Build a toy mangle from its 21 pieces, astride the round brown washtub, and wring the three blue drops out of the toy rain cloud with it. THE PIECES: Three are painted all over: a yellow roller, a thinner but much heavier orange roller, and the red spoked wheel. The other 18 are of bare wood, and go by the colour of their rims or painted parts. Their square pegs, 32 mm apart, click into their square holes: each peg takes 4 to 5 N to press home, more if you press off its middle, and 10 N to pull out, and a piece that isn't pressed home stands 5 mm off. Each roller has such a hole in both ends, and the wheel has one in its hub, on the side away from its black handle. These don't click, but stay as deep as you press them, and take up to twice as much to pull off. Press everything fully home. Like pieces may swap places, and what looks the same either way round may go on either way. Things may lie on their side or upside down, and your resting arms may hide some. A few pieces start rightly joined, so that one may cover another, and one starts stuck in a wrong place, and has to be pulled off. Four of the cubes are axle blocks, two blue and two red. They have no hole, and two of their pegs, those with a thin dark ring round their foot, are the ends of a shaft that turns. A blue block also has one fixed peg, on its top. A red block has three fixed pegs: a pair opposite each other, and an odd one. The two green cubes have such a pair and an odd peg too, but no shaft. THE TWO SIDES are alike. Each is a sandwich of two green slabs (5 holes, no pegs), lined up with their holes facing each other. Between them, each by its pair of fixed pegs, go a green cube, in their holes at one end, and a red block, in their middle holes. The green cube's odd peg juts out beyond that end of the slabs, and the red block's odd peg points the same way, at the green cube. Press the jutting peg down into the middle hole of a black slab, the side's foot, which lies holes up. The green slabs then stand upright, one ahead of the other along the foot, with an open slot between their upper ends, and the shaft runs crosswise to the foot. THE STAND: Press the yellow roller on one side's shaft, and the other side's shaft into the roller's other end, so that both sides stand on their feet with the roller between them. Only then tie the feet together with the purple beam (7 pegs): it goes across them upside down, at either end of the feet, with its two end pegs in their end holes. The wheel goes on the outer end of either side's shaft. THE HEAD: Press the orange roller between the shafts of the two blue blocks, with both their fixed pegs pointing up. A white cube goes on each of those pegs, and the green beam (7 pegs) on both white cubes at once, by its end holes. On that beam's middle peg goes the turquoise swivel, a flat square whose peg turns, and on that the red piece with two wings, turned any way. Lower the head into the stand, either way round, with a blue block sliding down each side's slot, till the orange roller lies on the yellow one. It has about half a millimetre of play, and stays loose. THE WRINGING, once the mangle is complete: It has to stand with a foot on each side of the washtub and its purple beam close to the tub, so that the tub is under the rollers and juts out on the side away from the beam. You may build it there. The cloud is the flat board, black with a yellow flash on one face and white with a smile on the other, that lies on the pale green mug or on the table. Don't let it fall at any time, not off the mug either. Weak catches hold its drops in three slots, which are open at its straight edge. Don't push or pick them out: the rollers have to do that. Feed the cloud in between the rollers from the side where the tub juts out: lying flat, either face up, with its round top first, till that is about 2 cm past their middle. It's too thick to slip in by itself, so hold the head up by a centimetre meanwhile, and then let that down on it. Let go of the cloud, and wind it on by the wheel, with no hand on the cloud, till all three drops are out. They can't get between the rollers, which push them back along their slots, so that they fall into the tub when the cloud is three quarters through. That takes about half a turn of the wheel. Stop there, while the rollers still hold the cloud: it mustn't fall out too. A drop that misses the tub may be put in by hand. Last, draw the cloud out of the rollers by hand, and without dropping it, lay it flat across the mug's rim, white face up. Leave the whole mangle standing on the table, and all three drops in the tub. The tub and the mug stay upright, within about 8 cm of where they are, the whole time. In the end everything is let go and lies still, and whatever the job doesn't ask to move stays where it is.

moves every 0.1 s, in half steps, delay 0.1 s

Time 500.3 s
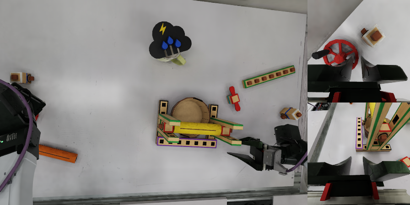C600 R597662200404528505506502600039 L428671244458581541570500572023

hold
hold
L502500501500502500476
L502500501500500500476
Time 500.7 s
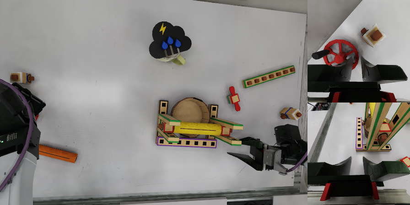C600 R597662200404528505506502600039 L428671244458581541570500571018

L502500501500500500486
L502500501500500500489
L502500501500500500489
L502500501500500500489
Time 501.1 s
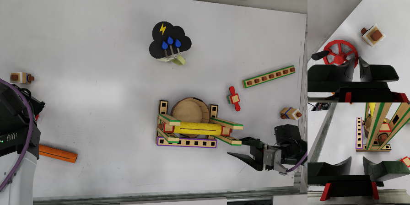C600 R597662200404528505506502600039 L428671244458581541570500571011

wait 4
L500486500
L502472501
L518450500497506500490
L537426496496512502490
L541418500497514503490
L554408503501518506490
L565408506502522507490
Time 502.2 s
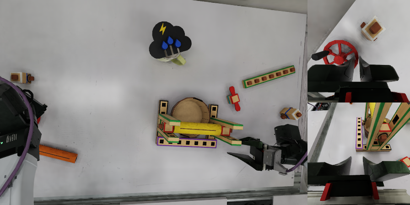C600 R597662200404528505506502600039 L431669242460584538573503569011

L571416499499524507490
L572422494498524509490
L570426490498524509490
L570428487498524509490
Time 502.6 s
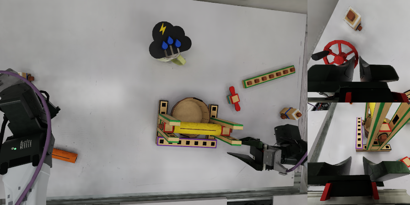C600 R597662200404528505506502600039 L443662242465584541581505559011

R501496498496500499508 L570432485498524509490
R503494500490500497508 L569434482497524510490
R510488500484502495506 L574438476497526510490
R517484504478504492500 L578440471495526512490
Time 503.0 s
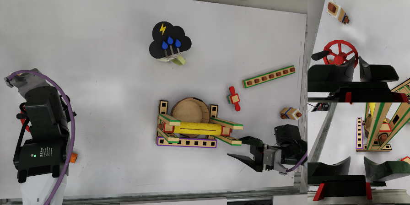C600 R597662199404527505506504600047 L454657240468585543588509547011

R525480510475504490500 L581438468495528512490
R525484510479504488500 L562446471497522510490
R529482506473504486500 L559450466497522510490
R528480500469506485500 L562452463497524510490
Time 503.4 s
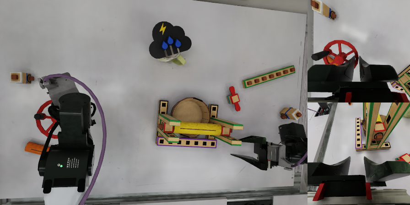C600 R599659200405530505509513599047 L468652237473585545594513533011

R533474504464506484500 L570448459497526513490
R529478503471506484500 L555454465498522512490
R528478500469506485500 L556458460497524510490
R528476497466508482500 L555458458495524512490
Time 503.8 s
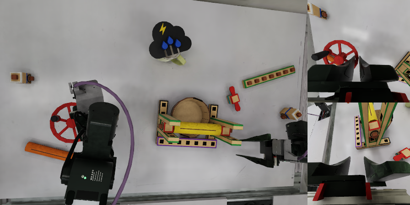C600 R602656201406535503513524596047 L479649233476585546597517519011

R531470500464510481500 L563456451494528513490
R533464501462512480500 L573452446496532515490
R533460498460512480500 L576450446499534514490
R531462497460512480500 L563448451500530513490
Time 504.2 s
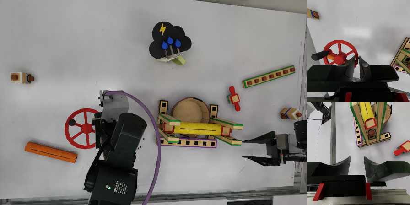C600 R604652202409541502519537591047 L490648226479587545598522503011

R529460496458514479500 L559448450501530514490
R528458492458518479500 L559448450501532514490
R526460490461516478500 L552448455503530513490
R522456489461518478500 L555446452504532514490
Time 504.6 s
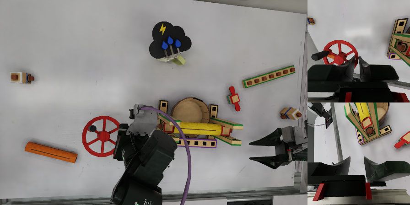C600 R607646202412548500527550582047 L502646219483587546595527485011

R519454490459520477500 L556446450504534514490
R515458491464518478500 L547448456504530514490
R510454490464520478500 L546448453504532514490
R509452489462522477500 L551448451506534515490
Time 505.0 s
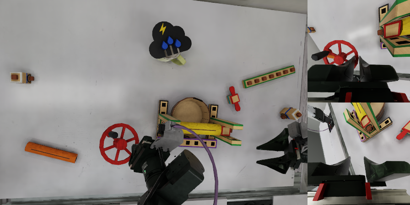C600 R609640201416554500539560570047 L513643211487587548589531467011

R508458491467520481500 L540454458505528512490
R502454488465522479500 L544454456507530514490
R500452487464524478500 L546458453506534515490
R499458489470522480500 L536460462506528515490
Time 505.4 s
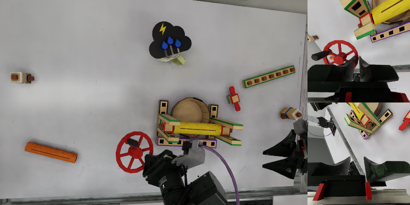C600 R609633200420560499550567555047 L522640204492586550580535452011

R495452488469524477500 L543464460506532515490
R491450485467528478500 L547468458506534518490
R493458489472524480500 L535472467506528518490
R489456488472528480500 L543470463507532516490
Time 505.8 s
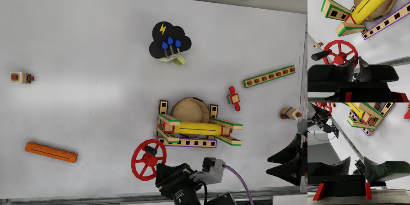C600 R607627198424565499560570539047 L531637197497585552569539439011

R486454486468532479500 L547470461509534518490
R488462490474526481500 L538470469509528515490
R483458489474530481500 L545472467510532516490
R478456482470534480500 L550472464509536518490
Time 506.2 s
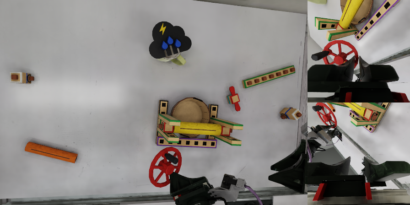C600 R604620196428570499568570523047 L541636191502585553555544429011

R481462485473530483500 L540472473509530515490
R476458483473532483500 L548474472511532515490
R472458477470536483500 L554476469511536515490
R475466480473532486500 L547476477511530515490
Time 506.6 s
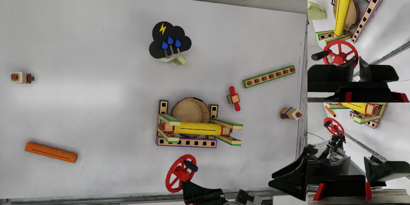C600 R600615193432573500573568505047 L550636185507584554539548421011

R472468477475532487500 L556478476511534515490
R471472479475532487500 L560480477511536515490
R474478484479528488500 L552480481513532513490
R475492490483522489500 L555484486513532513490
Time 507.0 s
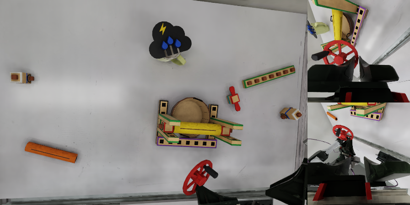C600 R594610189434575500575565488047 L560636181511583554522551417011

R480504499489520491500 L554484488511530512490
R481514505492516491500 L556482492511528509490
R485522509496512492500 L551482495512524507490
R492522519502508491500 L541482497512522505490
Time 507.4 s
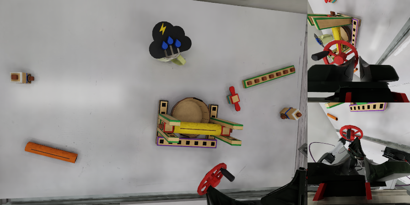C600 R590609185435576498574562476047 L569638178514583554507554416011

R497522523505506491500 L536482501510518503490
R500520526506504492500 L530480501510514500490
R499518523506502492500 L526478503508510499490
R501518521508502494500 L523478501508510499490
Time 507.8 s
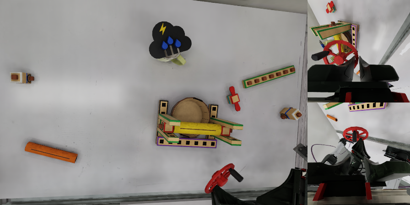C600 R589610185436577497574561473047 L573639178516582554498555417011

R501516521508502494500 L523478501508508499490
R502518520508502494500 L526478500508510499490
R502514520508500494500 L521478499508506499490
R502514520508500494500 L516478500507506498490
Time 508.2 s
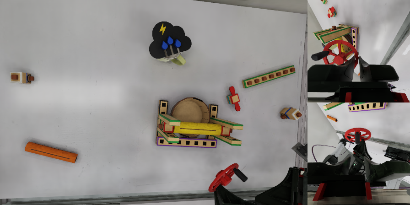C600 R588611185436577498574561473047 L576639178518582554494556417011

R502512520508500494500 L513478500507504498490
R502512520508500494500 L510476500507504498490
R502512520508500494500 L510476500508502496490
R504512521508502494500 L508476499507502495490
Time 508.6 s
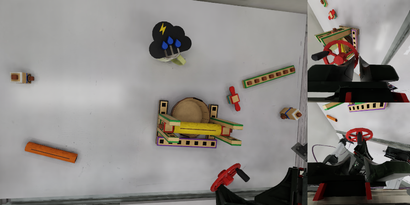C600 R588611185436577497574561473047 L577640178518582554492556418011

R504512521508502494500 L508476499507502495490
R503510518508502494500 L506476499505500497490
R504510514505500494500 L506476499505500497490
R503510513505500494500 L504476498505500497490
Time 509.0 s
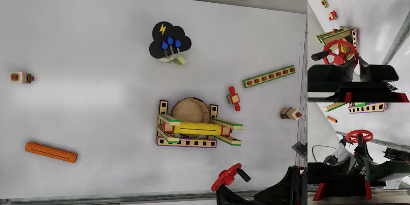C600 R588612186436577499575561474047 L578639178519582555492557418011

R503508513504500495500 L503478500505500497490
R503508513504500495500 L503478500505500497490
R503508513504500495500 L503478500505500497490
R503508513504500495500 L503478500505500497490
R503508513504500495500 L503478500505500497490
R503508513504500495500 L503478500505500497490
R503508513504500495500 L503478500
R503506513 L501480498
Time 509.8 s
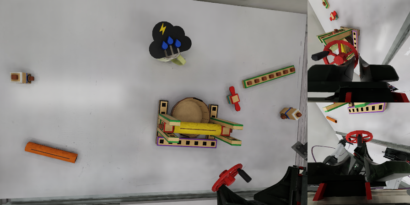C600 R588612186437578499575561474047 L578639178519581555492558419011

R502506510 L498486499
R501504508 L496490499
R501504506 L494490501
R501502506 L496492499
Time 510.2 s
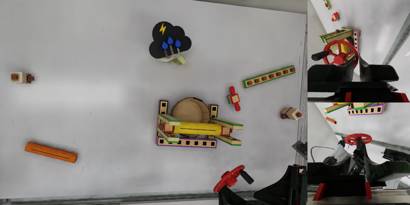C600 R588612187438579500576560475047 L579638178520580556492559419011

R501502506 L496490499
R501502506 L496492499
R501502506 L496492499
R501502506 L496492499
R501502506 L496492499
R499502504 L496492499
R499502504 L496492499
L497492500
L496492502
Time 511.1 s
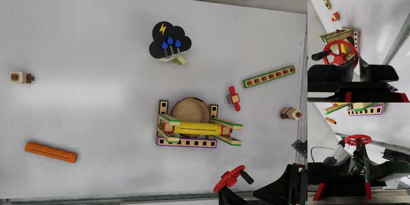C600 R588613187438579500576560475047 L579638178520580556492559419011

L497492500
L497492500
L497492500
L497492500
L497494500
L497494500
L497494500
L497494500
L499494502
L499494502
L499494502
L499494502
L499494502
L499494502
L499494502
L499496502
L498496499
L498496499
R498502499 L500496500
R497504500 L499496502
R492512501 L499496502
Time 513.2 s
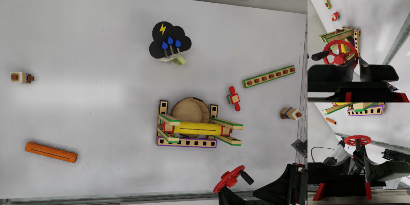C600 R588613188438579500576560475047 L578637178520580557492559420011

R487520500502500501500 L499496502
R484528497 L498496499
R485532496 L498496499
R485528496502500501500 L498496499
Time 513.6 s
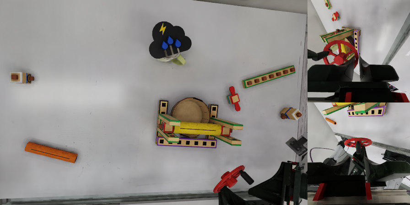C600 R586616188438579499576560476047 L578637178520580557492559420011

R484524497 L499496502
R483524496506500502500 L499496502
R484522495507500501500 L499496502
R484522495507500501500 L498496499
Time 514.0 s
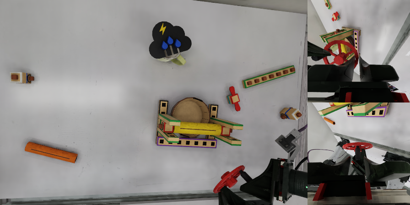C600 R583620188438578498576560476047 L578637178520580557492559420011

R485522496507502501500 L498496499
R484524497 L498496499
R487522497 L500496500
R490516500 L499496502
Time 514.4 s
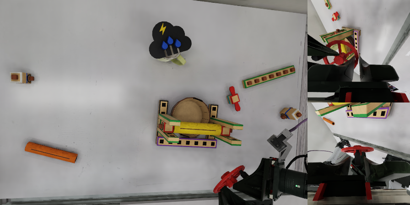C600 R580624188438578499576560477047 L578637178520580557492559420011

R491514498 L500496500
R493512496 L498496499
R492514494 L498496499
R492512494
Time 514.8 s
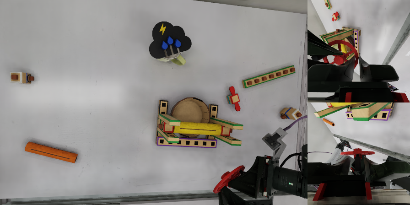C600 R579626188438578500576561477047 L578637178520580557492559420011

R494512495
R497508495
R499506494
R501504496
